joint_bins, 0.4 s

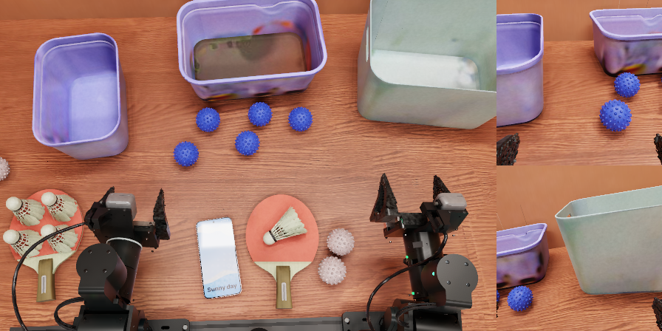R joints -7 1 0 -1 -8 9, 242 -258 183, 100 0 -3, -1 -99 -16, 93. L joints -2 12 3 -4 3 1, 248 229 152, 97 -8 -24, -8 -100 1, 83. Camera 20 34 893, 35 -1 -94, -3 -100 0

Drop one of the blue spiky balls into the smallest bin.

128 128 128 128 128 128 253 115 207 172 112 123 128 225
